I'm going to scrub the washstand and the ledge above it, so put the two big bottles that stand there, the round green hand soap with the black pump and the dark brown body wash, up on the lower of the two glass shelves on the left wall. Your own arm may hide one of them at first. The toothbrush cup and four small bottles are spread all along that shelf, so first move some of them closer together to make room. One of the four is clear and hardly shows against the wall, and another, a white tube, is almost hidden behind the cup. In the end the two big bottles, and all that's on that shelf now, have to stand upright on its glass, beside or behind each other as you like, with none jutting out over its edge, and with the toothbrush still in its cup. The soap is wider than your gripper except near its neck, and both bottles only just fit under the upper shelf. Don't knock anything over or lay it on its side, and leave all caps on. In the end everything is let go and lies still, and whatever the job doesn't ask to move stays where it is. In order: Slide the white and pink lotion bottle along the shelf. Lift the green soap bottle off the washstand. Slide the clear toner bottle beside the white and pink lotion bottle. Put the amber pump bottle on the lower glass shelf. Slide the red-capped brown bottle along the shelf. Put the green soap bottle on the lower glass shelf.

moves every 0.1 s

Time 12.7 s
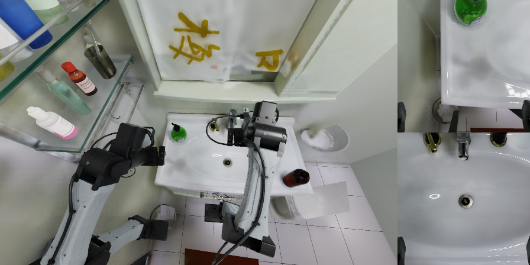C560 R541626316503589545600500493098 L448626300503588548600501493098

R496503502502499500482 L499495499503499500500
R492505503503498500482 L497491499506498500500
R480510506507495500491 L492478497513495499466
R470512508512493499500 L488466495520492499466
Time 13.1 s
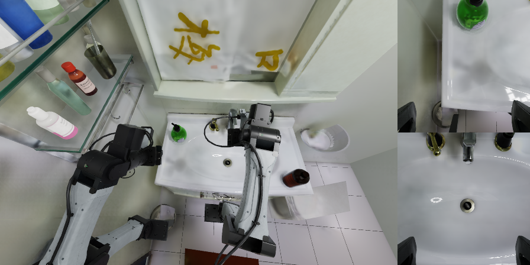C560 R537630319502587549600500497080 L447623301502585553600501495073

R465514507514492500500 L487457493524491500484
R465516506513493501500 L486455493525489501500
R466517507512493501500 L485457495524488502500
R467518508512493502500 L483457496524487502500
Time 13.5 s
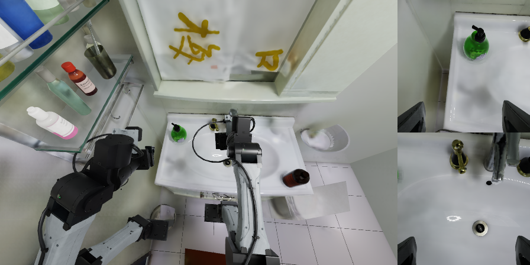C560 R525637323495578563600499508080 L445609299498568573600500502065

R468518509512494502500 L482454496525486503500
R468518508512494502500 L481452495525486503500
R467519508512493502500 L479451493525485504500
R468519507512493502500 L477449492525484505500
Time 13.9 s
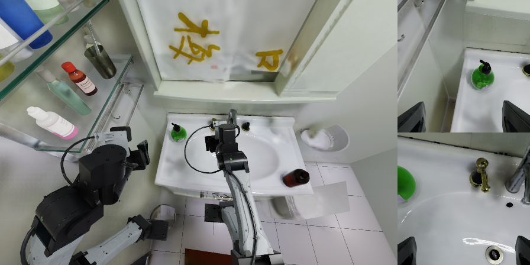C560 R514644327487567573598500518080 L443596298489548587599501512065

R479512503508496502500 L479461492518487504500
R481511502507496502500 L475460490517486504500
R477509506511496503500 L475454488519485503500
R479509503509496502500 L478456487518488502500
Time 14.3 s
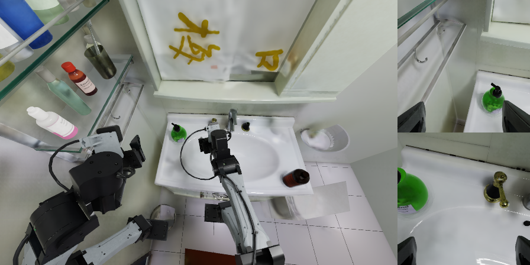C560 R506649330480558579597500524080 L440587296478533592597503522065

R478513501508496502500 L472455483518486503500
R476512504511495503500 L468454480518485505500
R480510502508496502500 L471461482514487504500
R478515501507496502500 L469466480511486505500
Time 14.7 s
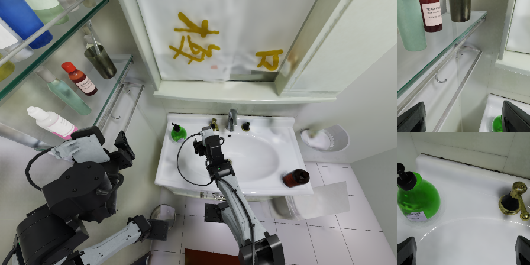C560 R498652331474548584595500530080 L434577293467517593594501534065

R472516505510495503500 L469468480511486505500
R468524504510493504500 L471470481511487504500
R468529502508493503500 L473478482507488506500
R472526501507494503500 L478487486503489507500
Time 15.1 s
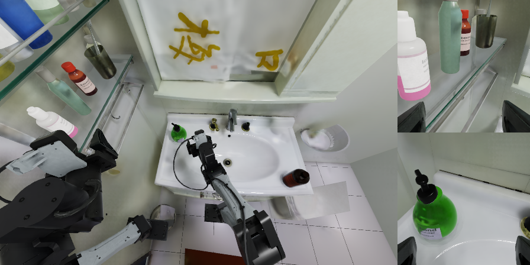C560 R487658334464532588593500538080 L426568288456505590589496544065

R474522500507495503500 L483492490501491507500
R479518500506496503500 L485495492500491507500
R482517500505496502500 L485495492500492506500
R485514501504497502500 L484495492500491505500
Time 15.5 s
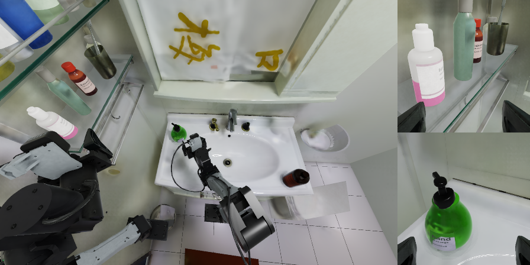C560 R480662335458521588590500543080 L423566286450501586586497550065

R486513501504497501500 L483495493500490505500
R487511501504497501500 L484497494501490505500
R489510501503497501500 L485499496500490506500
R492508500 L489500496498493506500
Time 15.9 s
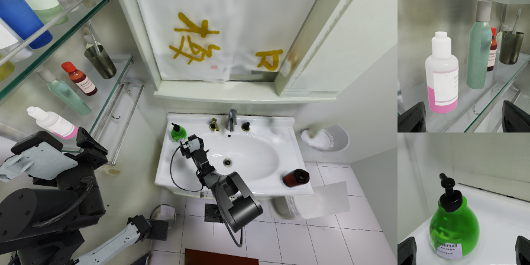C560 R477665336456516588589500545080 L419564286442497581581496558065

R492506500502498500500 L493501496496495506500
R491503500504497501500 L495500497497497504500
R491505500503497501500 L495500497498498502500
R491507501503496501500 L496499497
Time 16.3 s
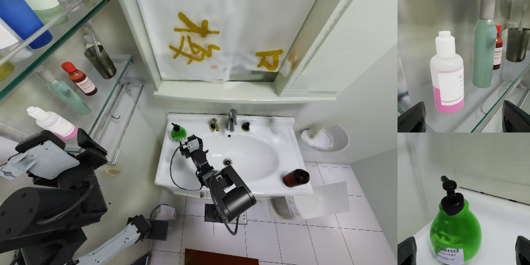C560 R476665337455511589589500545080 L418565285440498580580501560065

R490506502504495501500 L496498497
R491506501502496500500 L497497497
R493504500501496499500 L497497497
R494498500502497500500 L497497497
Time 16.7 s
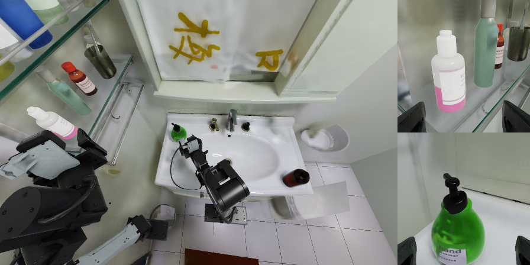C560 R475667338453509588588501547080 L418565285439498579579501561065

R495497500502497500500 L498497498
R496498500 L498497498
R496498500 L498498498
R496498501
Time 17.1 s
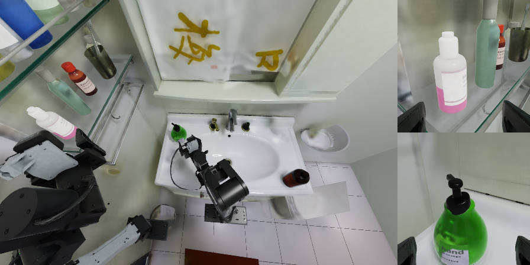C560 R474668337452508587588500548080 L417565285439498579579501561065

R497498501
R498497501
R499496502
R499497502
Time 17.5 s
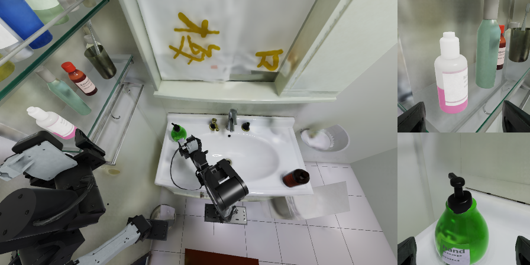C560 R474668337451508587587500549080 L417565285439498579579501561065

R499497502
R500498501
hold
hold
R498501504 L497500503500498500500
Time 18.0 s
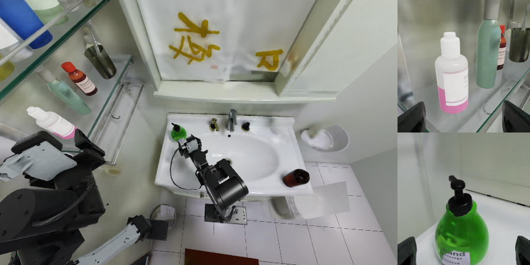C560 R473667338451508587587500549080 L417565284438498579579501562065

R495503508 L494501506500496500500
R489508517500498500500 L487502514501491500500
R484512524499496500500 L483504524501488500500
R480514529499495500500 L484506531500491500500
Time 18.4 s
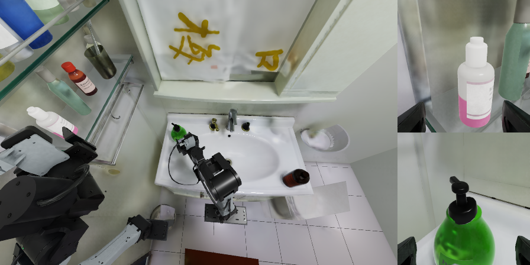C560 R470669343450507586586500551080 L410564285428497569569500572065

R479514529499495500500 L486508534499495501500
R481514529499496499500 L488505532
R483513527499496499500 L488503528502503499500
R485511525 L493501523502505498500
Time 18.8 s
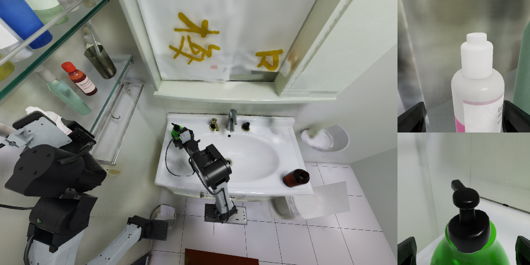C560 R461673354445507583583500555080 L402566294422498562562504578065

R486509523 L496500520503506498500
R489508518 L500499515503506498500
R492507514 L503500511502505498500
R495507507 L505500508502504498500
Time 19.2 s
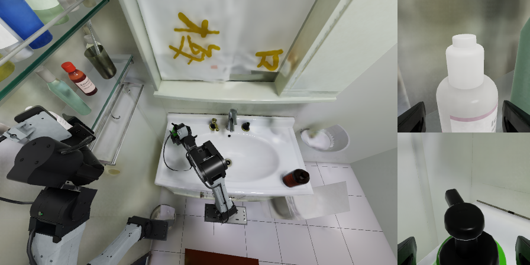C560 R458674360444506583583500556080 L401567297424498565565504576065

R498506503 L503500506502503498500
R500506500 L503500506
R501506500 L503500505
R501506500 L502500504501501499460
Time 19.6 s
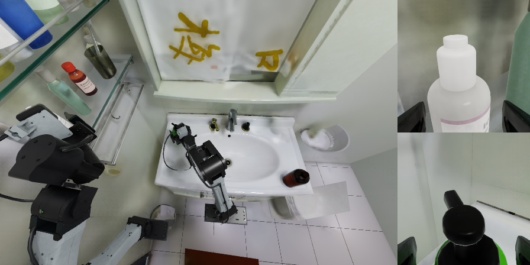C560 R457674361444507583583500556080 L402567299425498566566503575054

R501506500 L501501502501500500460
R500505500 L501500501501500500477
R500504500 L501501501500500500479
R500502500 L501501501500500500479
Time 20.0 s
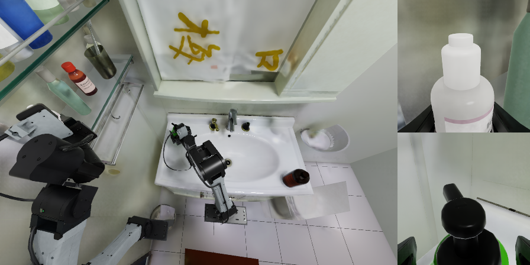C560 R457675361444508583583500556080 L402567299425498566566502575042

L500501500500500500479
R500500500500500500460
R500500500500500500460
R499501499500500500460
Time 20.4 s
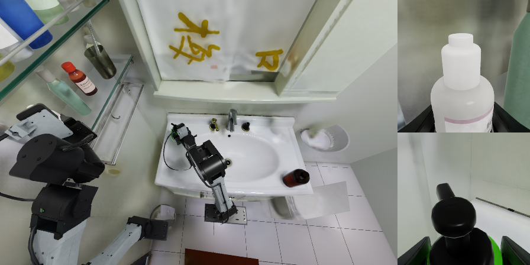C560 R458675361445508583583500556057 L402567299425498566566502575042

R500501499500500500462
R501501500500500500462
R501501500500500500462
L498498499500498500490
L496495498500495500490
L489495494500488500490
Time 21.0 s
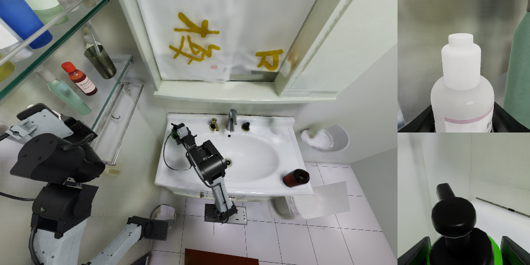C560 R458675361445508583583500556056 L401567299424498565565502576042

L482493489500481500490
R500492499 L479493485500477500490
R500484499 L477494482500476500490
R501475498 L478493481500477501490
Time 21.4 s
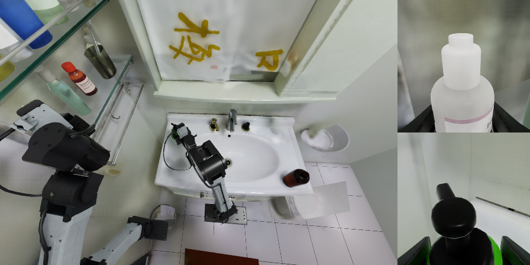C560 R458675361445510583583500556056 L397567298413498550550500587042

R502467497 L481493481499480501490
R502464497503500502490 L486495484497485501490
R503460496505500503490 L488496487497487501490
R503457495506500503490 L490495489499488500490
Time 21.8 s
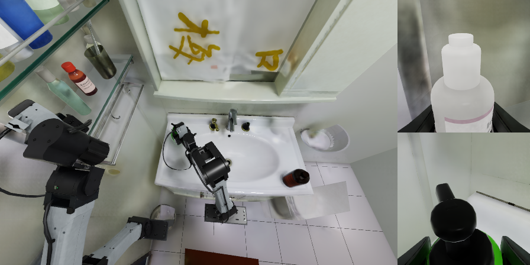C560 R458675360445516582583500556056 L393566295407497537537500593042

R503454494507500504490 L491496490498489500490
R502454496508500505490 L493496492498492500490
R501456497509500505490 L492494491499492501490
R501458498509500505490 L490494489500490501490
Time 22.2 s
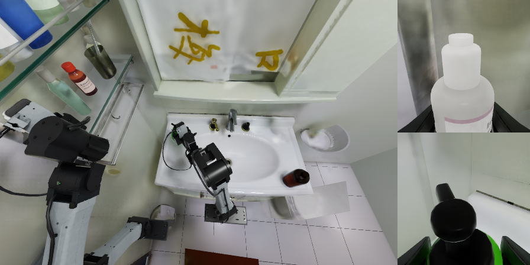C560 R458674360445517582583500556056 L391565294405497530530498595042

R501459498508500505490 L492497491497491501490
R501458498508500505490 L495504496494494501490
R501458498509500505490 L498508500494496500490
R501461499508500505490 L498509501494498500490
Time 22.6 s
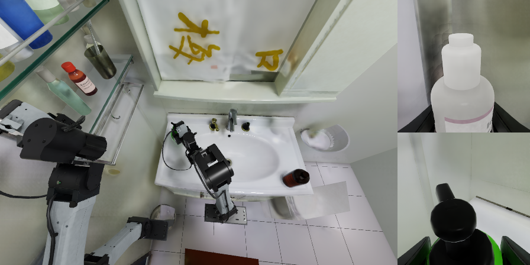C560 R459669359445514582583500556056 L389565292403497525525499597042

R501471500506500504490 L498509501495498500490
R500484500503500502490 L498507501497498500490
R500494500 L498505501
L498503499
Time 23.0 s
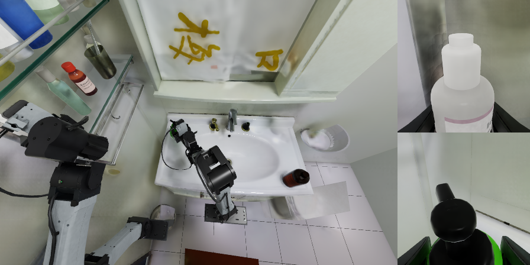C560 R459664359444509583583500556056 L389566292403497524524502597042

L498503499
L498503499
L499502499
L499502499
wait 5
R503488496500501500490 L499500500500500500514
R507476492500502500490 L499500500500500500511
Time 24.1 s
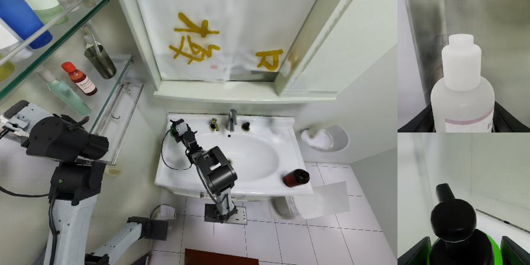C560 R459662358444511582583500556056 L389567292403498523523502597048

R508465490502503501490 L500500500500500500508
R509463492502504501490 L502500502
R509466494501505500490 L502500503
R508467496499506500490 L502500503
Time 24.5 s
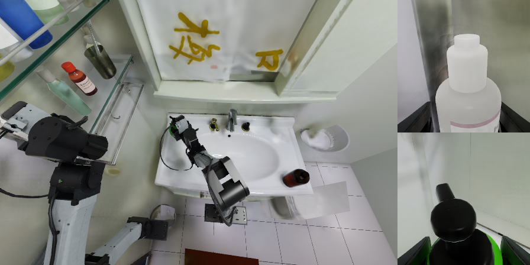C560 R462650355446510583584500555056 L388567291402498522522502598053

R507461498500506500490 L502500503
R503463501502505501490 L502500502
R500453502505505503490 L506500502500504500500
R499449501505505503490 L511499502500507500500
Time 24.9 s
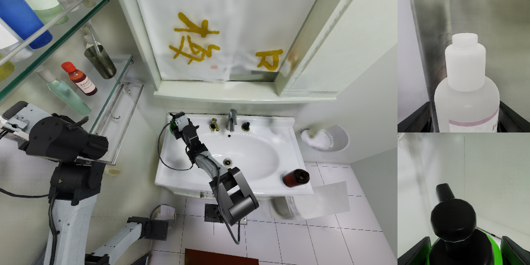C560 R464641353449513585586499551056 L389567292403498523523503597053

R500446499504505502490 L515499501500510500500
R500453501504505502490 L511497498502508500500
R500450501505505503490 L514496496503510500500
R500450500504505502490 L518498497502513500500
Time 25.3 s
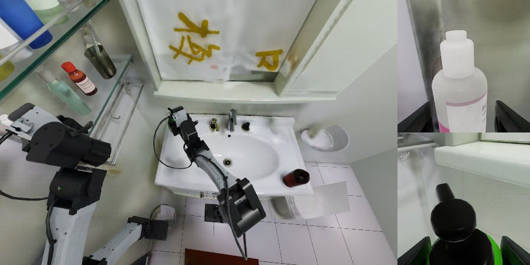C560 R464629352451512587587499549056 L394567292405498532532504595053

R500447498503506502490 L522498498502516500500
R500452499504505503490 L517497497502512500500
R502449500505506503490 L516497500502510499512
R504449501504506502490 L517499504501509500512
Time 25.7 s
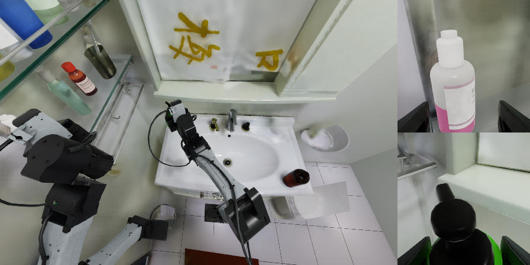C560 R465617350454512588589499546056 L400567291410498544544503590061

R504447501503507502490 L519498505501510499506
R503453502504505503490 L514498502501507499500
R504450504505506503490 L515496506502507499500
R506451508503506502490 L518493510504508499500
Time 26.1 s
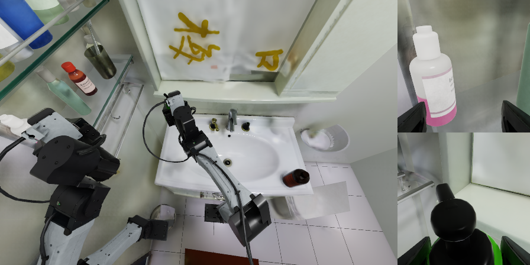C560 R466605350457512590590499543056 L405567294415498552552504585064

R506453510503507502490 L520492512503508499500
R506455519503507502490 L520494514501507500500
R508464529501508501490 L520494514501507500500
R505481531499507500490 L515492509502506499500
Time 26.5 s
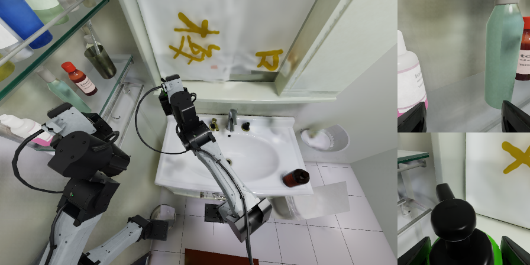C560 R468587351460507592592499540056 L412568300419498558558505581064

R507489538498507499490 L513490506503505499500
R508491543498507499490 L513489506504505498500
R508490550499507500490 L514490507503505498500
R508493551500507500490 L513491507503504499500
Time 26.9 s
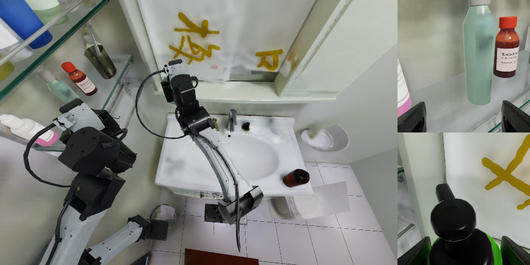C560 R472582362467507594594499533056 L417568303422498562562505578064

R505500547499506500490 L510491505503503498500
R503506544498505499490 L508492504503503499500
R501511539498504499490 L508493505502503499500
R500513536499504500490 L508493505503503499500
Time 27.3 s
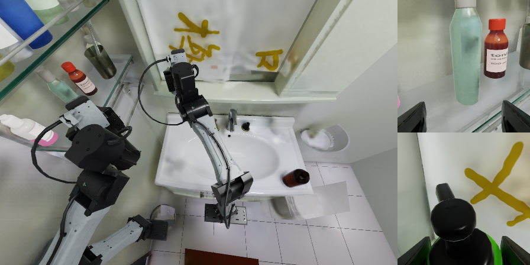C560 R473581373471508595596499529056 L419568305423498563563504577064

R499516529499504500490 L509494506502503499500
R498517525499504500490 L510494506502503499500
R498517521499503500490 L507494504502503499500
R499518519 L504492501502502499500
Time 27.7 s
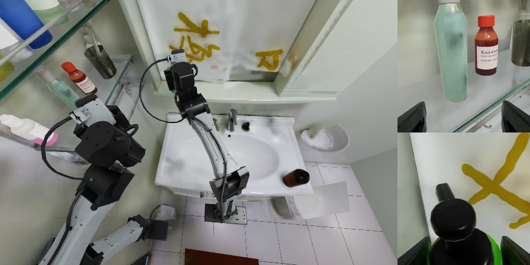C560 R473583376472507596596499528056 L422569308424498565565505576064

R499518517499503499490 L501490498503502498500
R499524517497503499490 L501490498503501498500
R499530517496503498490 L501490498504501498500
R499532517496503498490 L501490498504501498500
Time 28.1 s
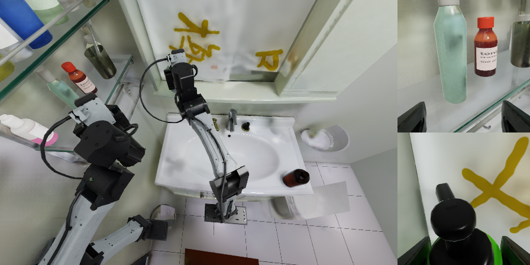C560 R472583377472505596596500528056 L422569308424498565565504576064

R500531516496503498490 L501492497503501499500
R501528514496503498490 L501495498
R501525512497503499490 L500497499
R502520511497503499490 L499498499
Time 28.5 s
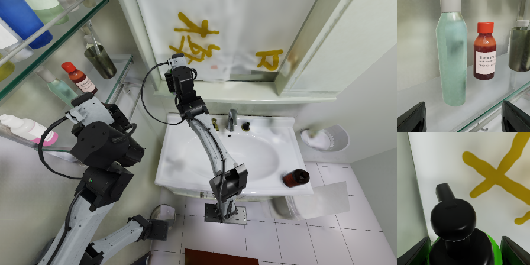C560 R472588378472507596596499528056 L422567307424497565565502576064

R503517510498503499490 L499498499
R503513509498503499490
R503513509498503499490
R503512509498503499490
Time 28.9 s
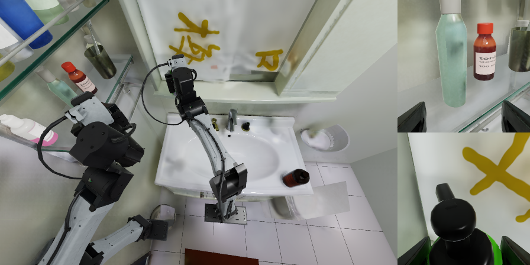C560 R472588379472507596596499528056 L422567307425497566565503576064

R503512509498503499490
R503512508498503499490
R502511508
R500511507
